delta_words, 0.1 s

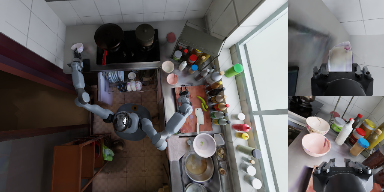R 384 1222 319, 13 57 81, 90 -41 15, 27. L -762 1272 759, -26 44 86, -14 -90 41, 64. Camera 1366, -1 98 18, 100 1 0

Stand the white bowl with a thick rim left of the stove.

R right 0 tipaway 0 open 1 L left 32 away 43 tipaway 1 tipleft 1 close 41
